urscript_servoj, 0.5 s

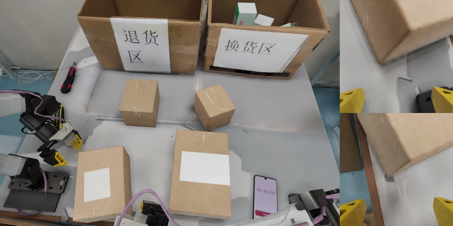R joints 108 136 117 -41 32 16, -95 87 97, 36 57 -73, 93 -21 30, 69. L joints -6 79 35 -72 40 98, 86 365 67, -41 -60 -69, -91 20 36, 68. Camera -115 -19 739, 51 7 -86, 9 -100 -3
servoj([1.8868, 2.3681, 2.0489, -0.7232, 0.5501, 0.2761]) # right
rq_move(68) # right
servoj([-0.1089, 1.3799, 0.6065, -1.2539, 0.6909, 1.7038]) # left
rq_move(72) # left

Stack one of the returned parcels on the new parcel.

servoj([1.8015, 2.5930, 2.1976, -0.7045, 0.4816, 0.1663]) # right
rq_move(71) # right
servoj([-0.3498, 1.2565, 0.4663, -1.0005, 0.8306, 1.3473]) # left
rq_move(71) # left
